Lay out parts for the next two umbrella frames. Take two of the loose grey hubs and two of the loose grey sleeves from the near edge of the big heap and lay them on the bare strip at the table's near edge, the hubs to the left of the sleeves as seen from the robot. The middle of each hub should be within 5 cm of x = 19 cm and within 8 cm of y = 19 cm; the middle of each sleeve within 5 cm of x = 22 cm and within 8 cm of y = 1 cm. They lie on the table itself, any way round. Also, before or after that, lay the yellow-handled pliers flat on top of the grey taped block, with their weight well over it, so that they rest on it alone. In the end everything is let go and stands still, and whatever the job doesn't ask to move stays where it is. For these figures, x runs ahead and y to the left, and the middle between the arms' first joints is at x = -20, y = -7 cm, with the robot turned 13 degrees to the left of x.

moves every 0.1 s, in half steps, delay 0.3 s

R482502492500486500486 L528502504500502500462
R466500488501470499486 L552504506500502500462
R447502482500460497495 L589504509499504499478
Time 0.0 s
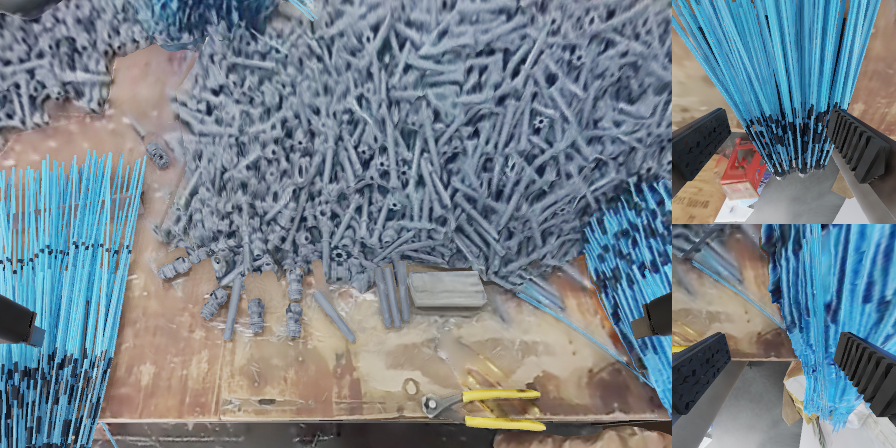C565 R607659281497600503600503503076e618640214 L392661278499600501600501503072e421638214

R435504479500454497500 L610506511e526504486
R421504473500448497500 L626506513499506499500e522504488
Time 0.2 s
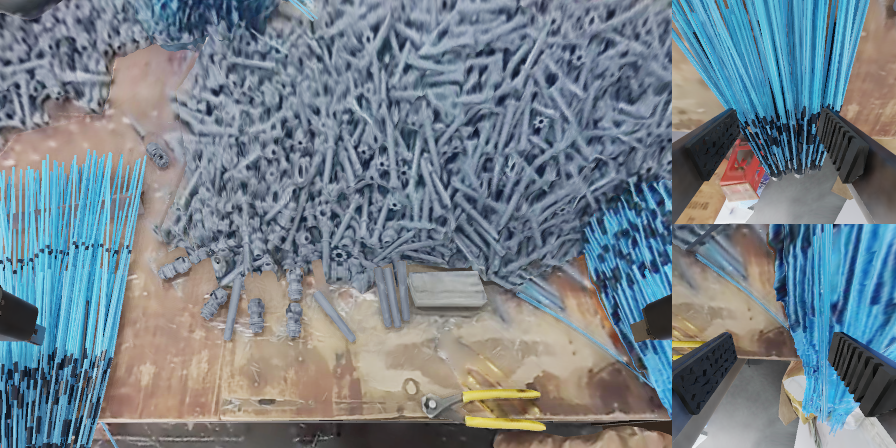C565 R603660279497600503599502516067e618640213 L399661279499600502600501503043e426637213

R414504468500444497500e506496500 L620510510499508501500
R409504468501440499500e507492504 L627510512499506501500
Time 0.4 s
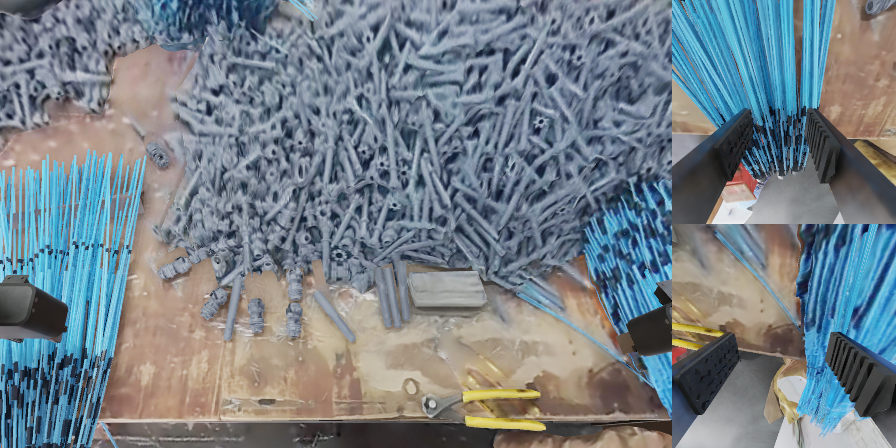C565 R595660276497600501594502534067e617641212 L413661280500600502600500502042e428638212

R413504470502438496500 L631508513500506500500e521494502
R413512470502438496500 L631510513499508499500e500496511
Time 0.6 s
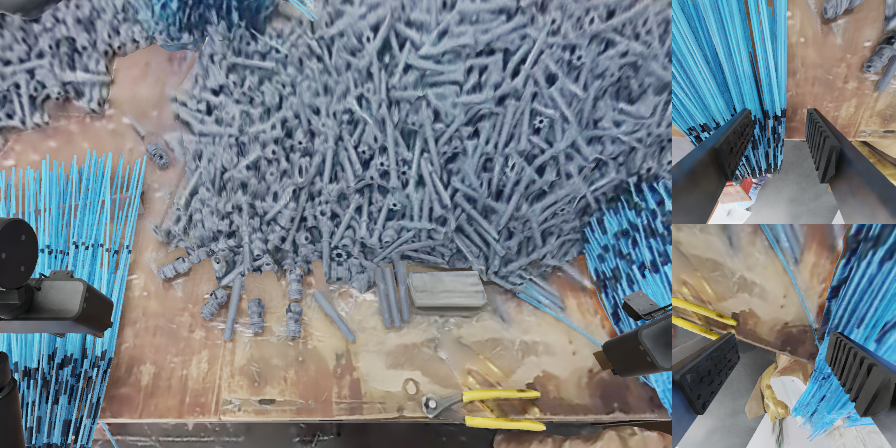C565 R587661273497600500587503549067e617641212 L422662282500600502600500500042e432637211

R410518469501438499500 L621512514499508501500
R414532471501440499500 L618524514499506501500
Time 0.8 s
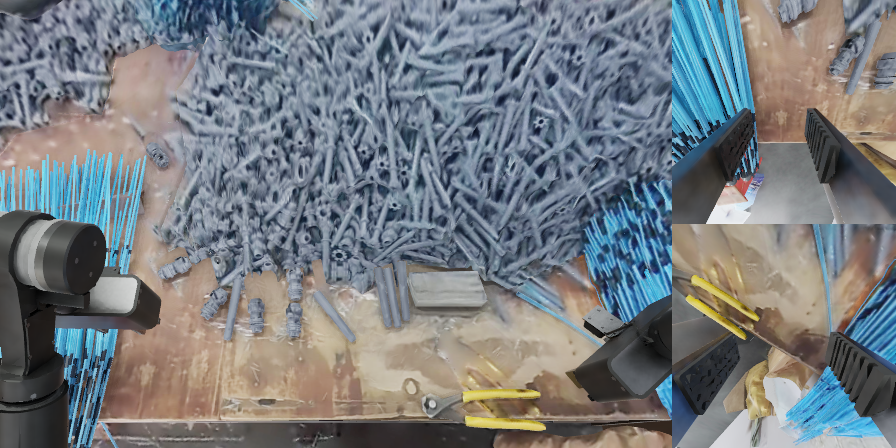C565 R579662270498600500574501568066e616640213 L438662283501600502600499499042e435636211

R420544471500442497500e498492507 L620536513499506501500e497486525
R434546474500446497500e504490510 L607544511500506503500e491486528
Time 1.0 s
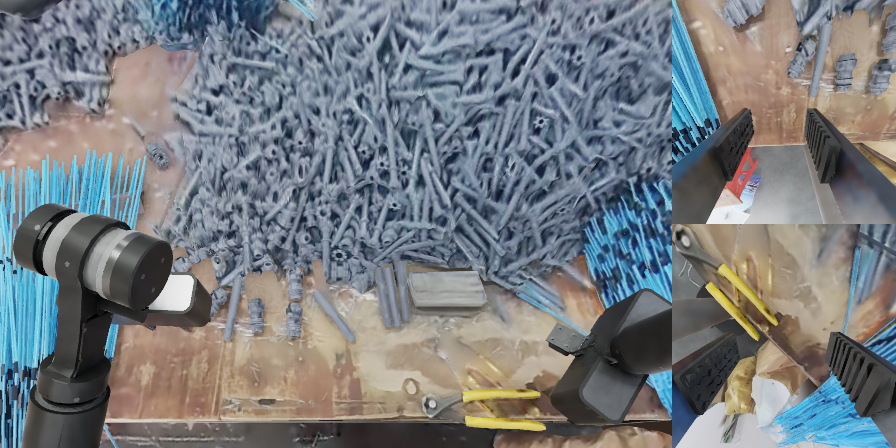C565 R569664267498600500556501583067e615640213 L450664284501600501600499496042e436635212

R447542482500450497500 L594546512500506503500
R458534485500458497500 L573538510
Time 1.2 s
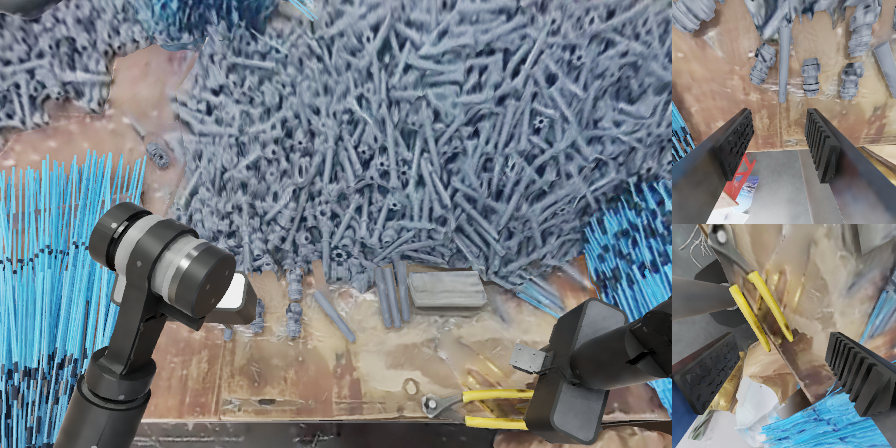C565 R560668264498600500536501593066e614639214 L465668286502600501600498495042e437634214

R465526486501464499500 L556528507499504501500e495480530
R483512494500482500500 L524514505e490488521
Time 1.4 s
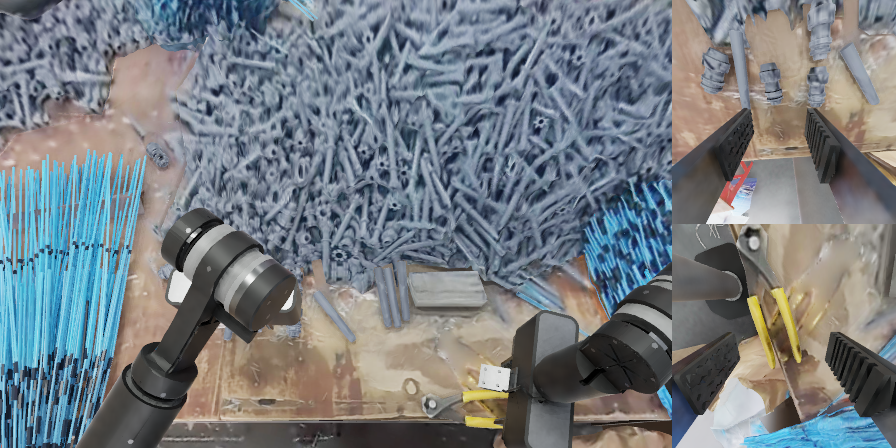C565 R555673262499600499517501598066e614639214 L475673287502600501600498493042e437632217

L494506506
R501500504 L491504503
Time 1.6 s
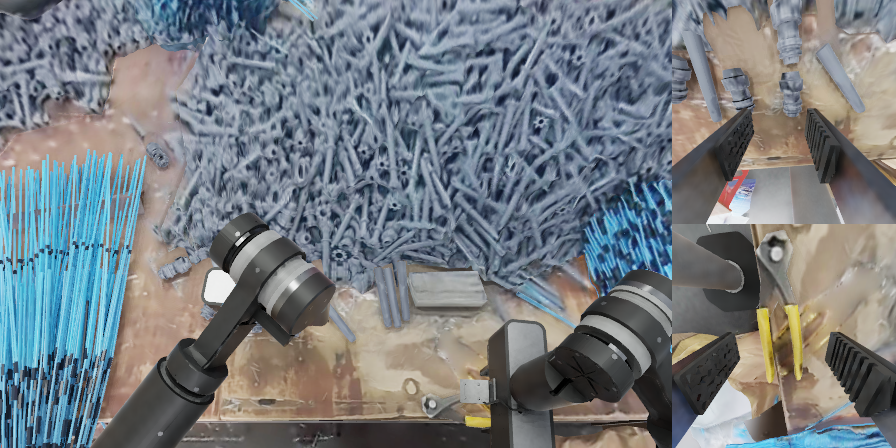C565 R550676260499600499502501600066e613638215 L484675287503600501600497491042e437630220

L492504500
L492504500
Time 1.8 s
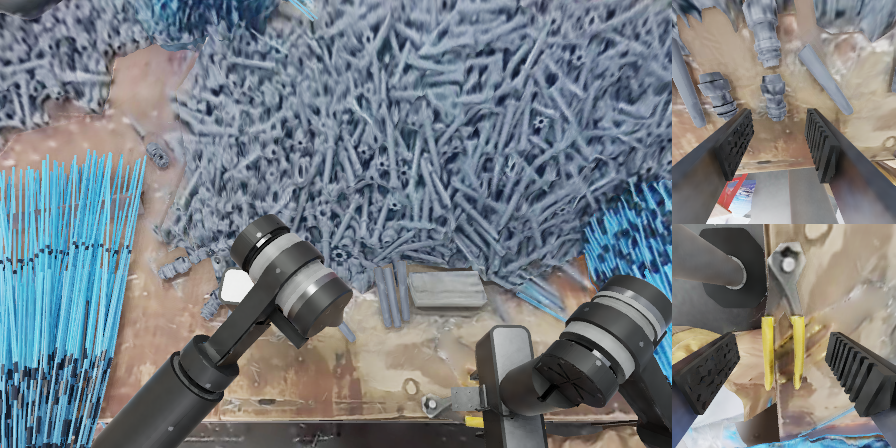C565 R550676260499600499502501600066e613638215 L484675288502600501599498490042e437629221

L492504500
R503498503 L493502501
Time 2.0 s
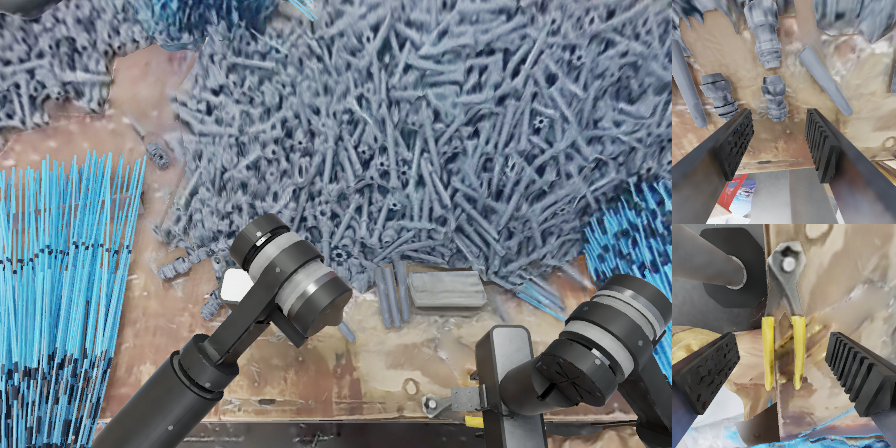C565 R550676260499600499502501600066e613638215 L484675288502600501600498490042e437629221

L493502501
L493504501
L492504500
L492504500
L493504501
L492504500
L492502500
L493502501
L493504501
L493504501
L492504500
L492502500
L492504500
L493504501
L493504501
L492504500
L492504500
L494502500
R499518501 L488520508500490503500
R499538501 L483538514500482503500
R500544497500498497500 L484546510498488504500e469502513
R502544496 L489546503497492503500e460502519
R500534497 L482538504
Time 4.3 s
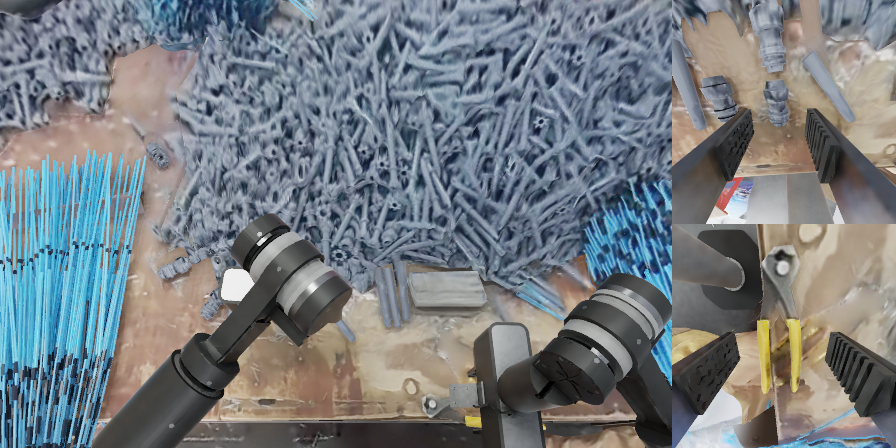C565 R549679261499600500502500600066e613639214 L484678290502600502600498497042e436629221

R502526496 L486528502
R500514497500500500460 L490518501500500503460e477500511
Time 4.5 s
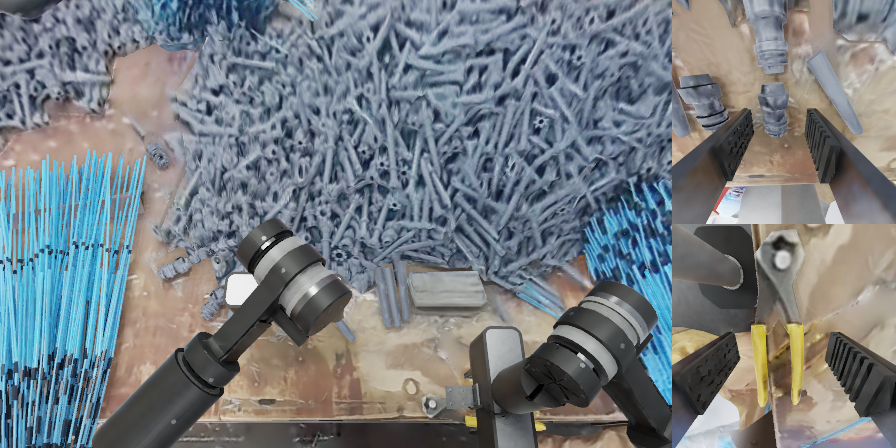C565 R549685261500600500501500600066e614640212 L484684289501600501600499500042e433629222

R500506497500500500460 L492508500500500503460e477500511
R500502497500500500460 L484502504500500503474
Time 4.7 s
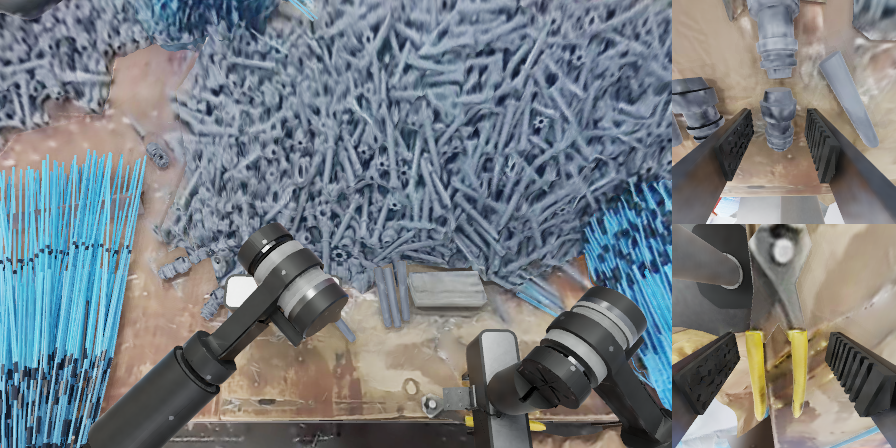C565 R549686261500600500501500600066e614640212 L483686290501600501600499500042e432629223

R501500499500500500460e507496504 L490502501500500500474
R500500500500500500460e507496504 L492504500501498501475
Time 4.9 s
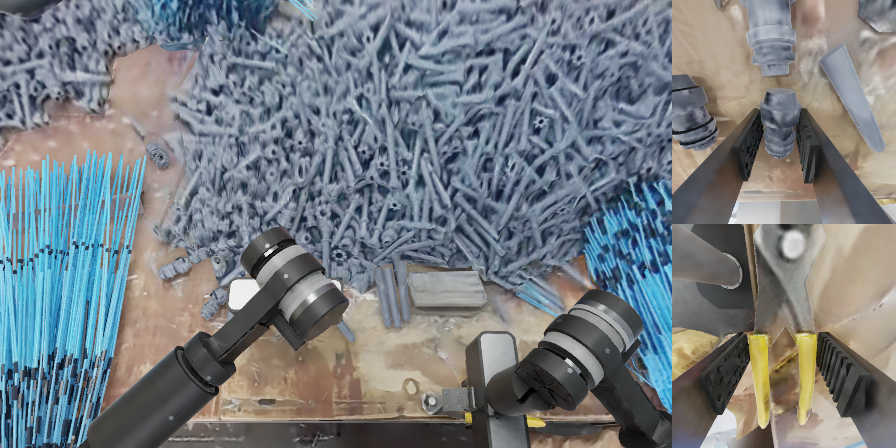C565 R549687261500600500501500600050e614640211 L484687289501600501600499500026e431629224

R500476500 L490480501
R501452499 L492454500
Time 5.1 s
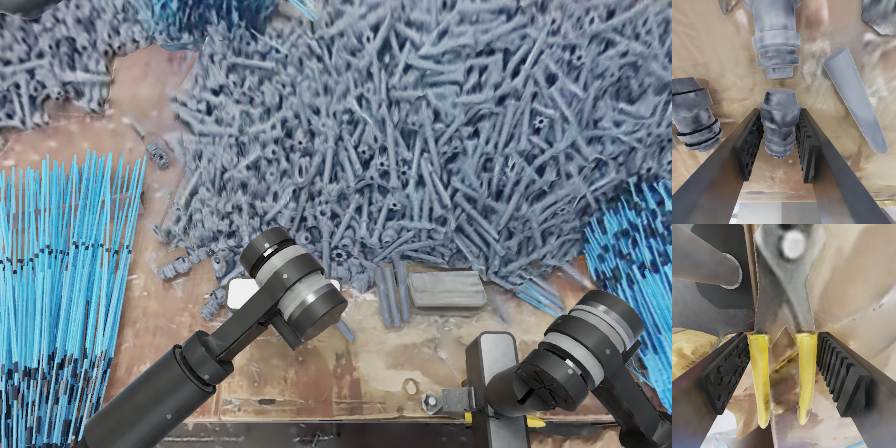C565 R549687261500600500501500600050e614640212 L483686290501600501600499500026e430629224

R497430517 L479444475e464502512
R494418534 L466444450e445518500
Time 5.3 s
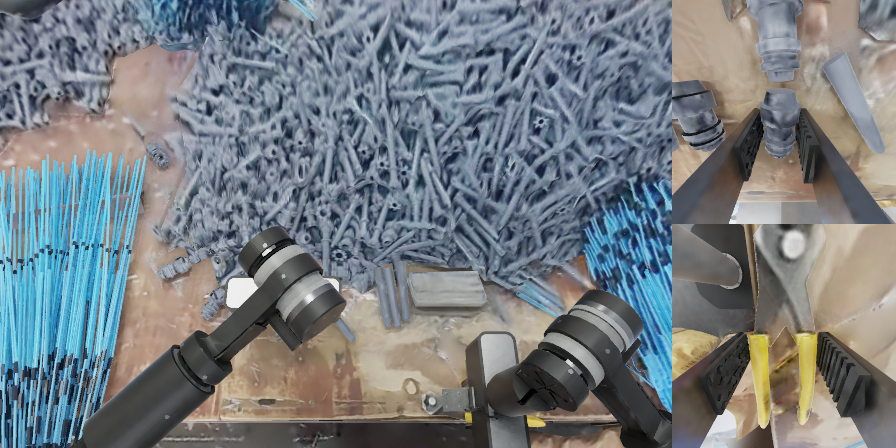C565 R550686260501600499501501600050e614639213 L483685289500600501600500500026e430629224

R485440575 L446478435
R479466608 L447510424
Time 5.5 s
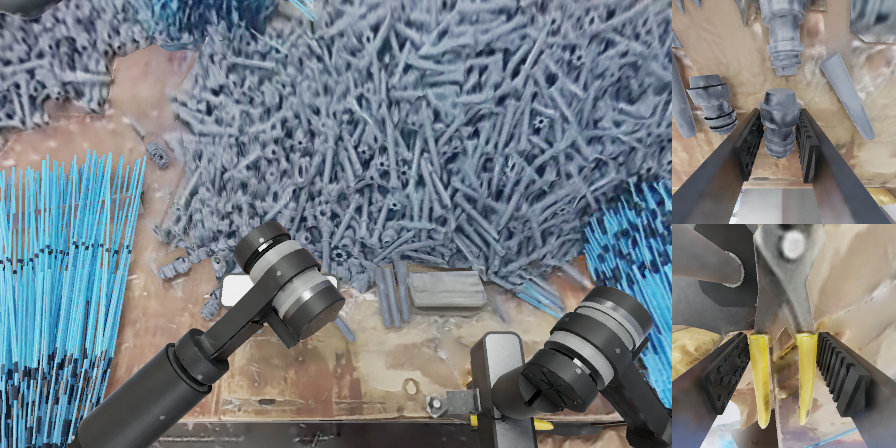C565 R550679261501600499501501600050e614638216 L483678287502600501600498501026e428629225

R479482617500498500490 L458530438
R477490618 L468538458e452526476
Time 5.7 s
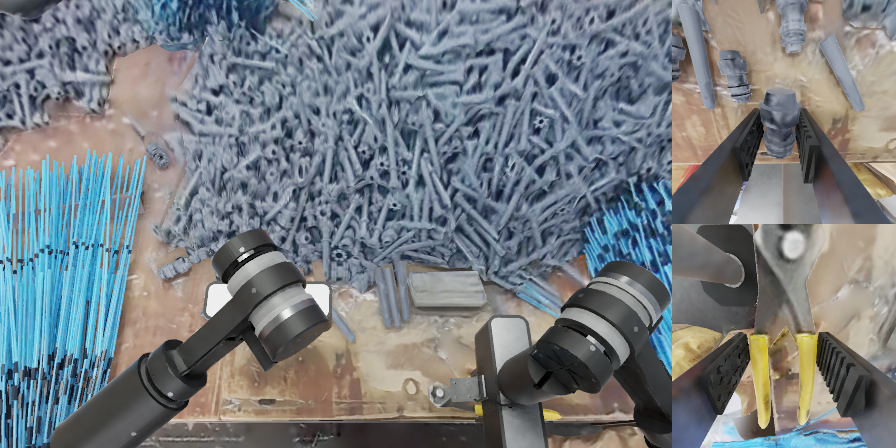C565 R549673267500600499501501600050e611634221 L478673281501600502600499500026e423633223

R480496607 L479526478e462508498
R482496594500498500490 L482512495
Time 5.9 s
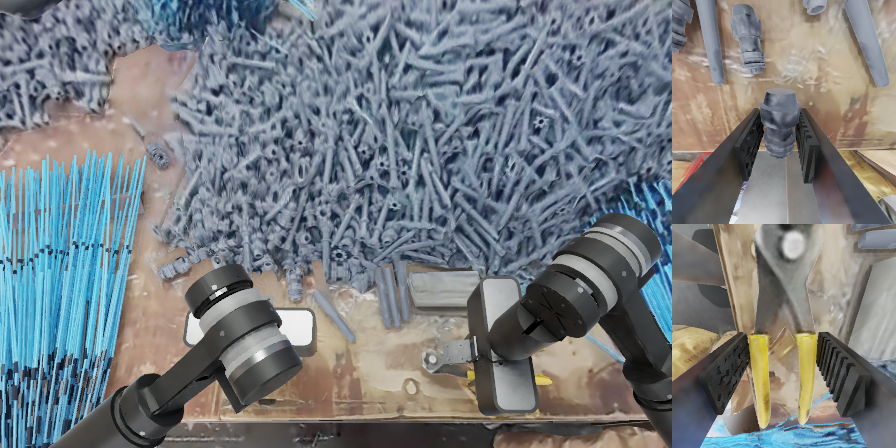C565 R546672282500600499500501600050e606627229 L474677273501600502600499500026e417638218

R485498572 L490504501
R487498556 L493502501
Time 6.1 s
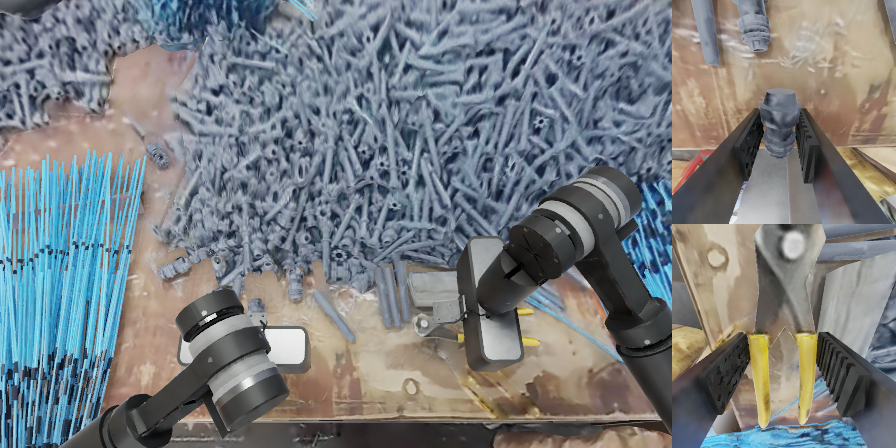C565 R545672291500600499500501600050e602623233 L473679271501600501600499500026e415639217

R492498530 L493502501
R497496508 L496502501e491496508
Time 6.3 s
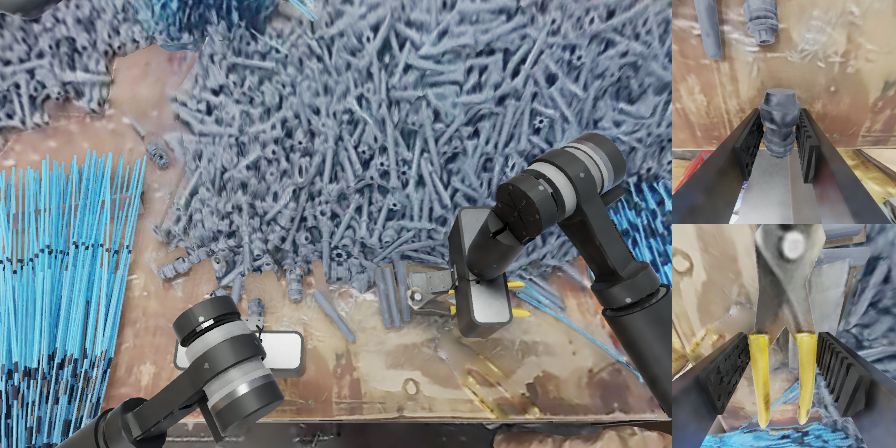C565 R544672299501600499499501600050e599619237 L472679271501600501600499500026e414639217

Le491496508
L496500501
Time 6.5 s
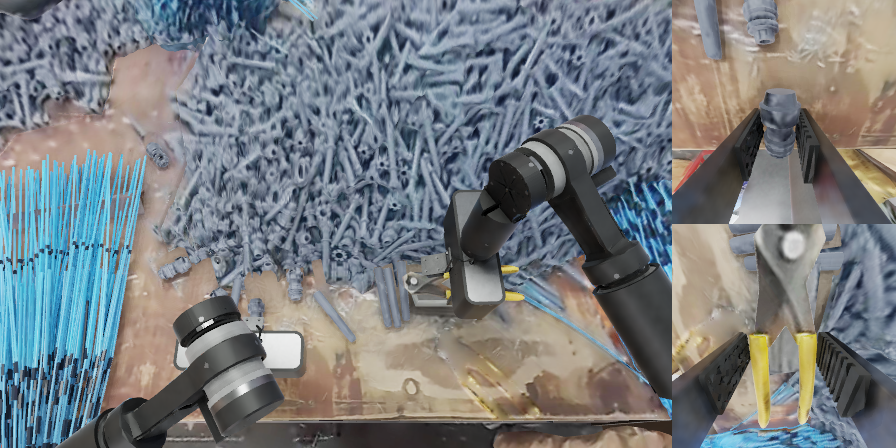C565 R543672303501600499499501600050e597616239 L472679271501600501600499500026e414639217

hold
hold
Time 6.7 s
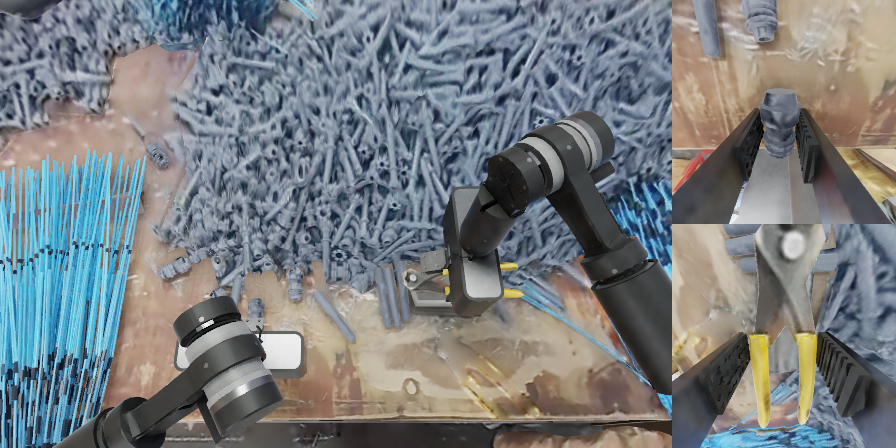C565 R543672303500600499499501600050e596616239 L472679271500600501600500500026e413639218

R500518500 L500520500499498499490
R500534500500500503490 L501538501
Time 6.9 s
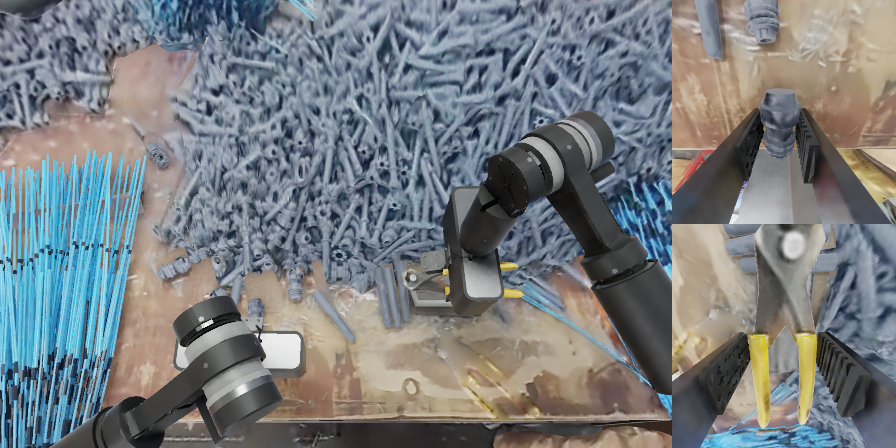C565 R543672303500600499499501600050e596616239 L472679271500600501600500500026e413638218

R499532499 L499536499
R500528497 L497530497
R500514497500500500514 L499516499499502501518
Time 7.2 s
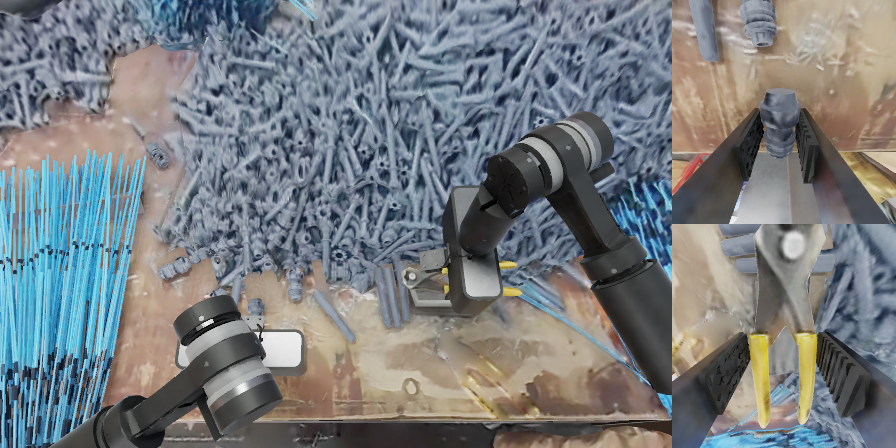C565 R543675303499600500499500600050e596617238 L473682272502600501600498501026e413639217

R500504500500500500511 L499506499499500501518
R501502499500500500508 L499500501500500500514
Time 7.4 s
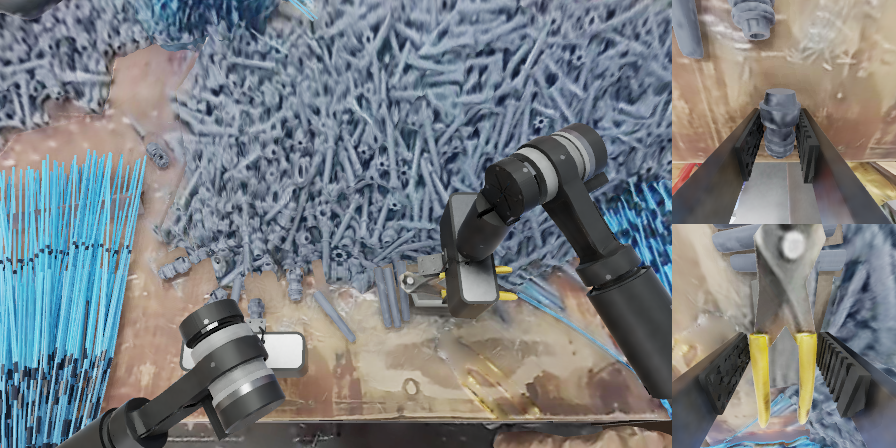C565 R542677303499600500499500600051e596618238 L473686271501600501600499501028e412640216

hold
hold
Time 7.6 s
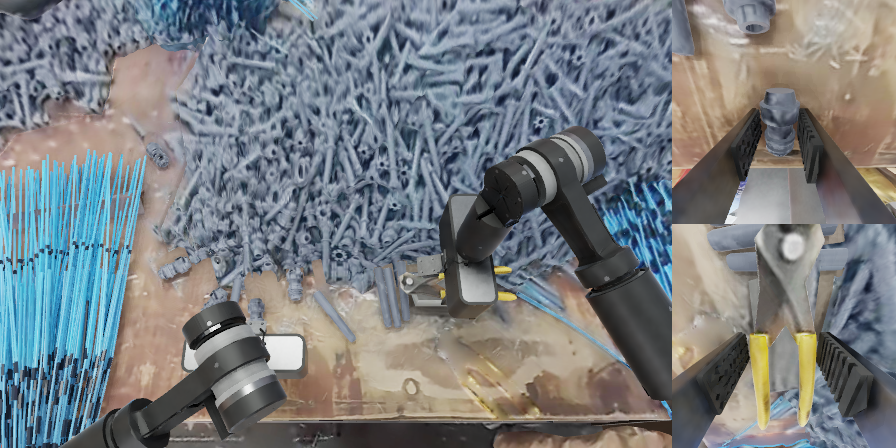C565 R542678303499600500499500600062e596618238 L472687271501600500600499501043e412640216

hold
hold
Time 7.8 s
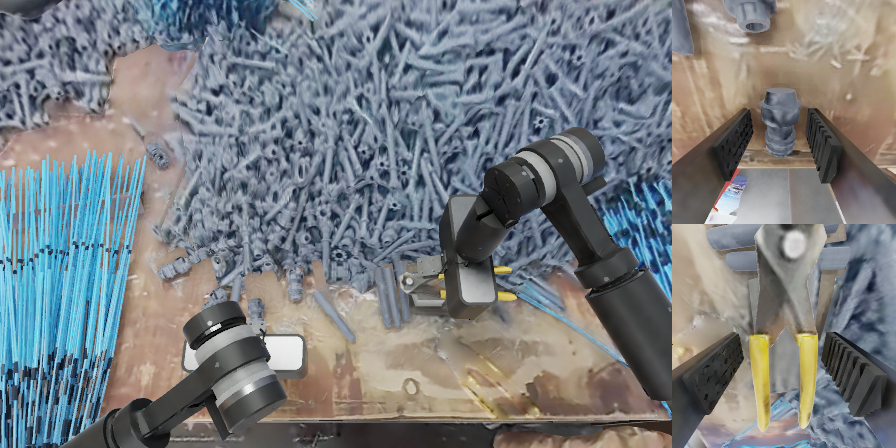C565 R543677303499600499499501600061e597618238 L472686271501600500600499501043e412639216

R500476500 L500474500
R500450500 L500448500
R520432492 L494446534501494499495
R540424481 L486454566501488499495
R569446471 L483474572500488500500
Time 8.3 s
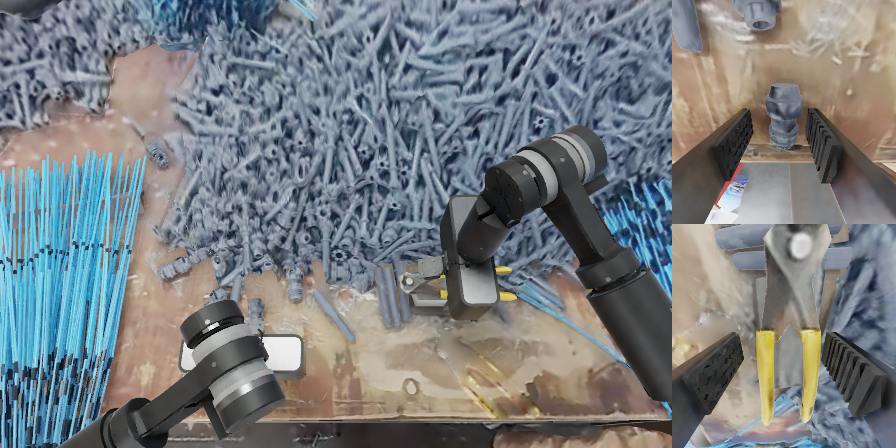C565 R543674302499600499498501600061e597617238 L472682271500600500600500501043e412638218

R587468461 L486490563500490500500e489464544
R583488462 L492496535500494500500e482476531
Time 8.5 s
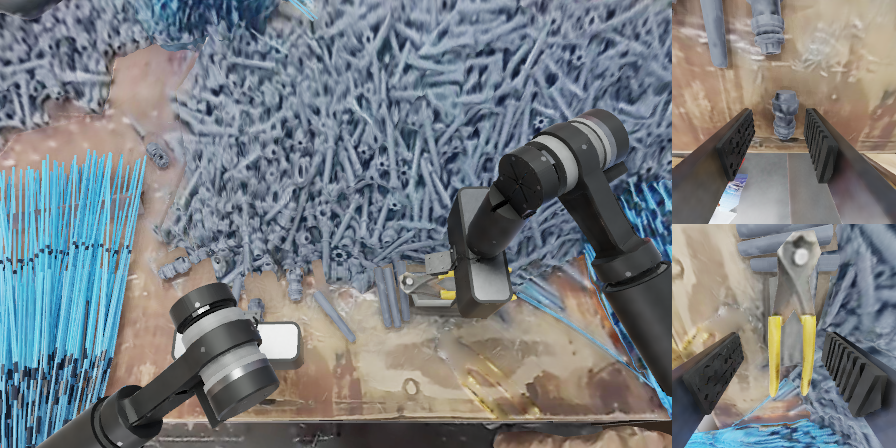C565 R546666300499600499498501600061e601617239 L470677277501600500600499505039e413636221

R570496469 L491498514
R539500483 L497498503
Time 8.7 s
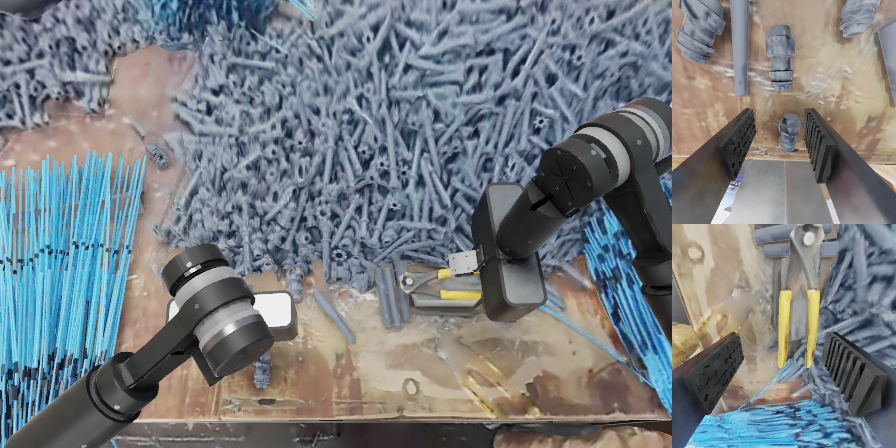C565 R557661295499600500498500600061e610619237 L469676284501600500600499509039e412631227

R513502496
hold
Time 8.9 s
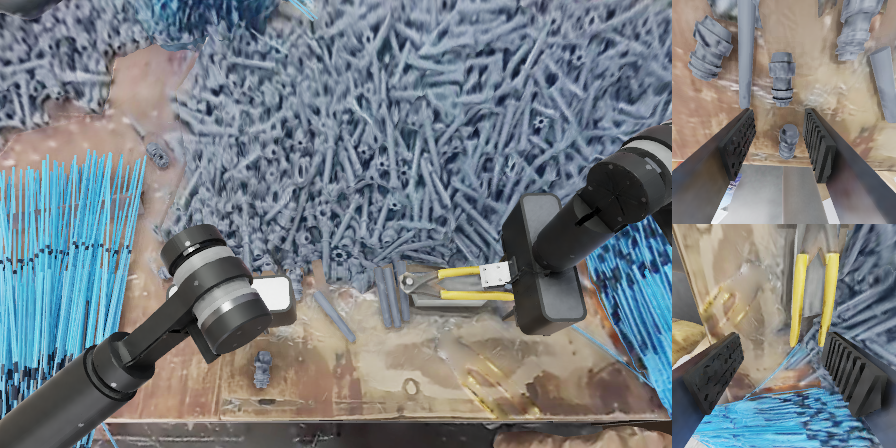C565 R562660293499600500498500600061e614620235 L469676285501600500600499509039e412631228

hold
hold
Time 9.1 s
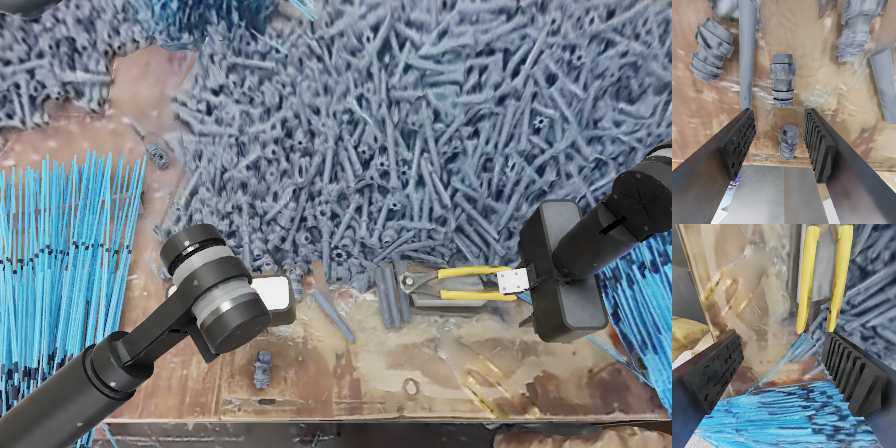C565 R564661292499600500499500600061e617621234 L469676285501600500600499509039e412630228

L501516510503498500500
L502532520
L500540514500498500500
L498542507
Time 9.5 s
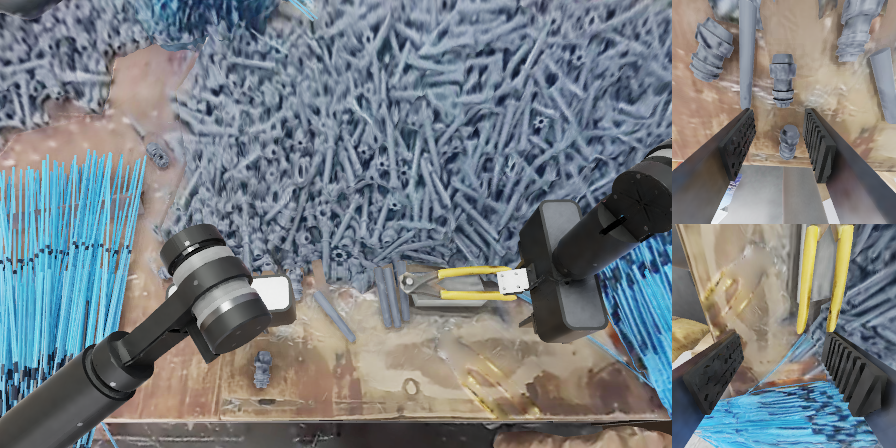C565 R564661292499600500499500600061e617621234 L469677286502600501600498510039e412630228

L499536501
L499528499e487498504
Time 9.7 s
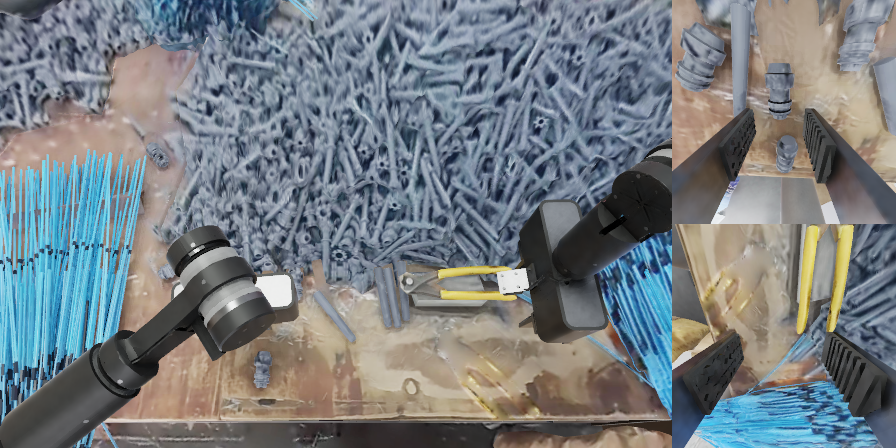C565 R564661292499600500499500600061e617621234 L469681288502600502599498511039e412631227

L499514499501500501461e487496507
L496504501501500501461
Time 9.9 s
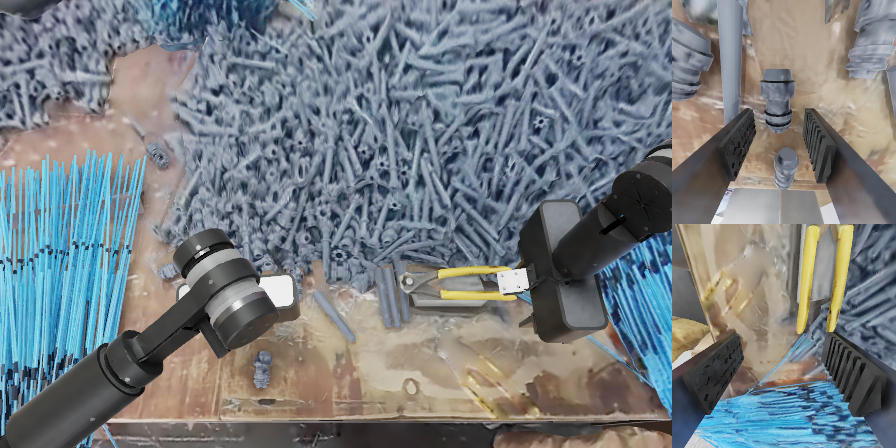C565 R564661292499600500499500600061e617621234 L469685288502600501599498511039e411631227

L500500500500500500475
L500500500500500500475
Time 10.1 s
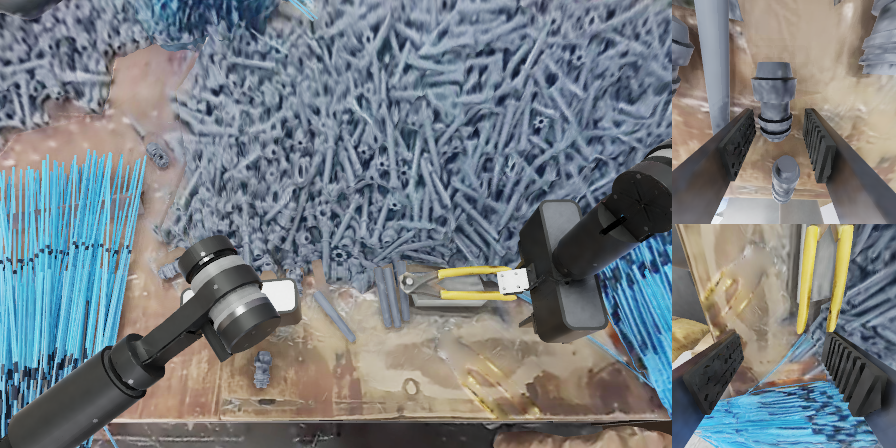C565 R564661292499600500499500600061e617621234 L469687287501600501599499511026e410631227

L500498500500500500475
L500472500
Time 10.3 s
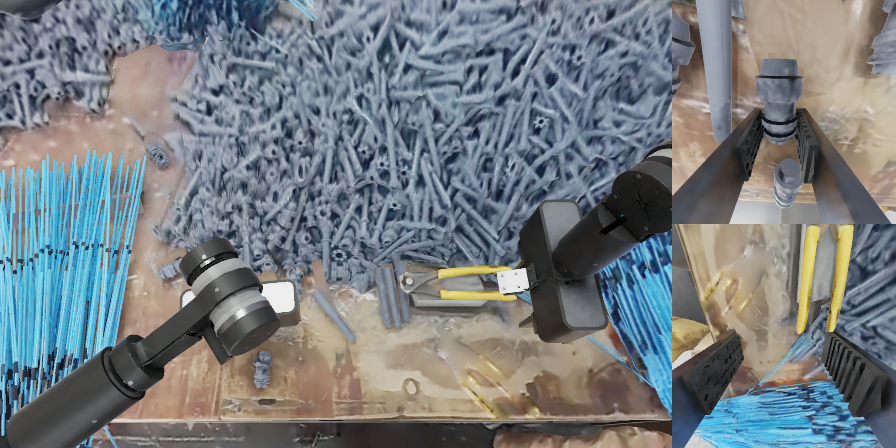C565 R564661292499600500499500600061e617621234 L469687287501600501599499511026e410631227

L500448500
L481442477501502499490
L462442451501506499490
L445476434500510500490
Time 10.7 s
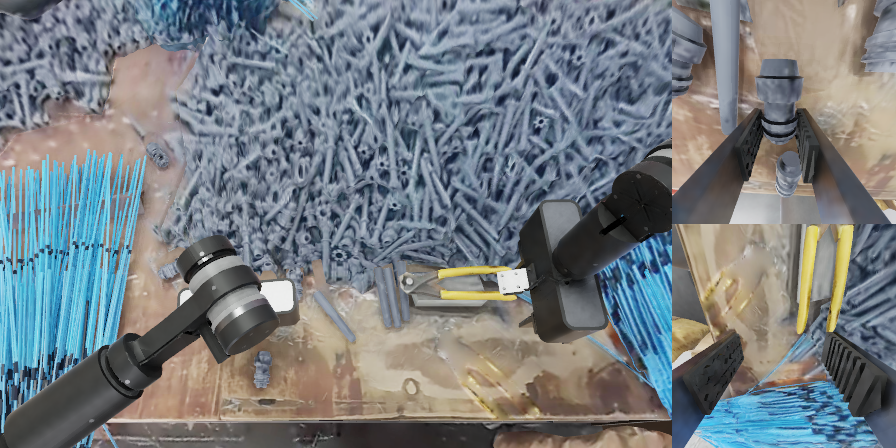C565 R564661292499600500499500600061e617621234 L469682287501600501599499511026e409631228

L441506426500512500490
L451528439499510501490
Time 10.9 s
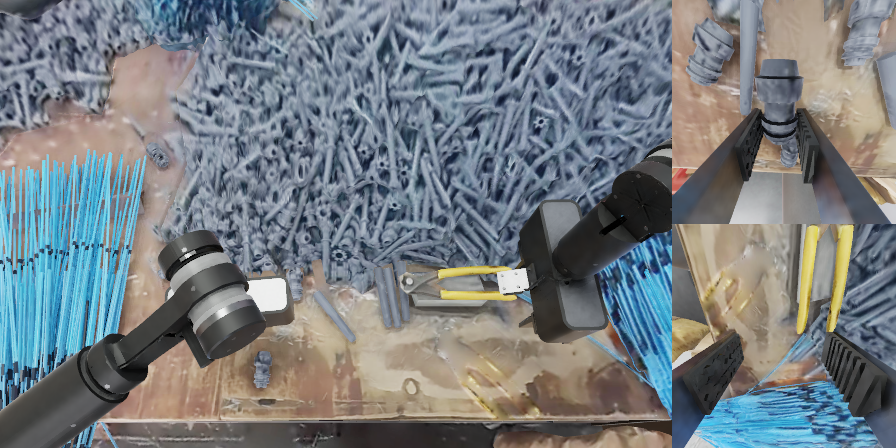C565 R564661292499600500499500600061e617621234 L464674281502600502600498508026e405633226

L467534457499508501490
L484520480
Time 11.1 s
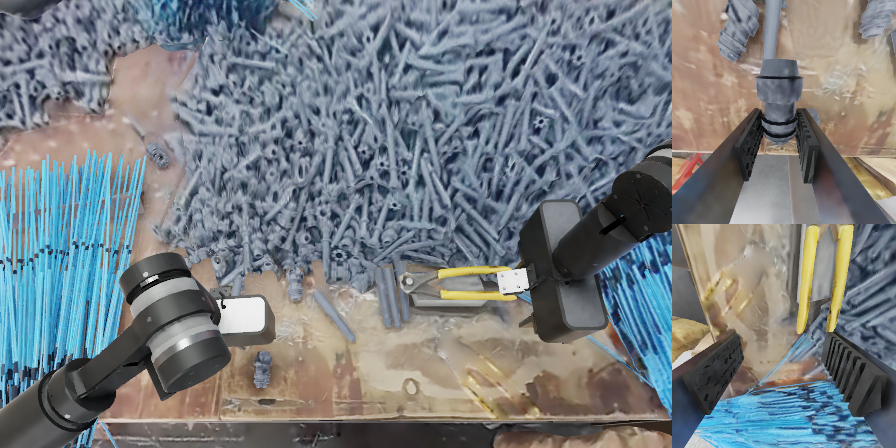C565 R564661292499600500499500600061e617621234 L459675275502600502600498505026e400635223

L493508493e500510486
Le507508490
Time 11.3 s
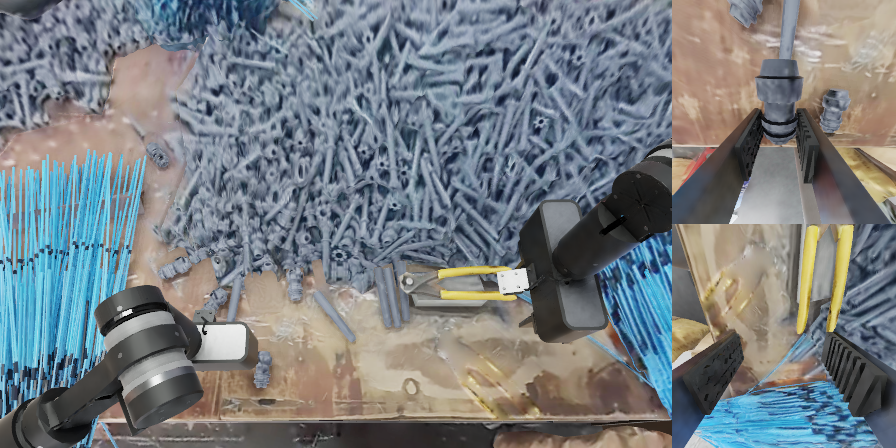C565 R564661292499600500499500600061e617621234 L456679270501600501600499501026e396638218

hold
hold
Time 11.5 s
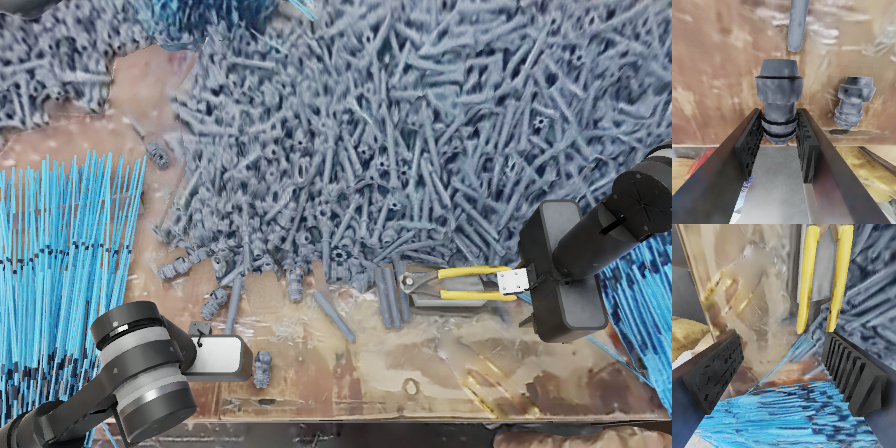C565 R564661292499600500499500600061e617621234 L455679270501600501600499501026e396639217

hold
hold
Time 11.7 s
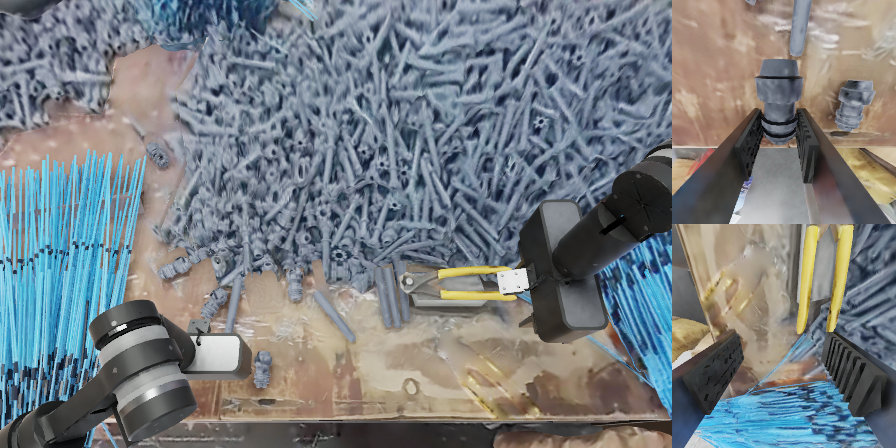C565 R564661292499600500499500600061e617621234 L455679270501600501600499501026e396639217

L500520500
L500538500500502500490
L499538499
L499530499
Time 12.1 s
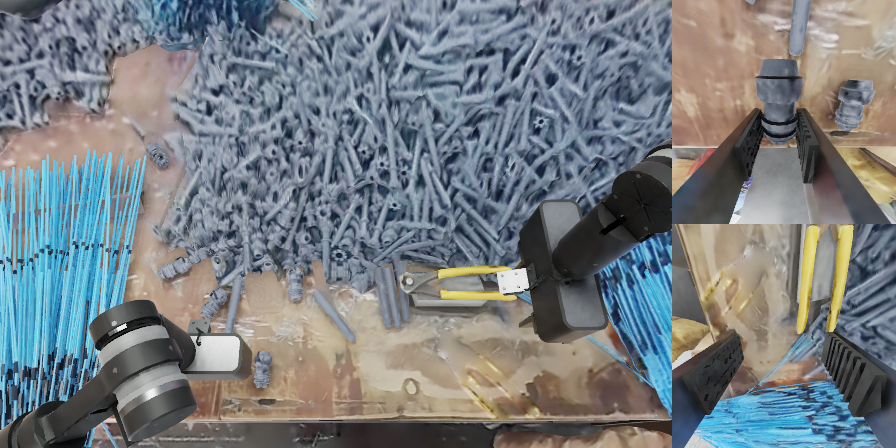C565 R564661292499600500499500600061e617621234 L455681270502600502600498501026e396640216

L499514499500500500514e507508487
L499504499500500500513e507508490
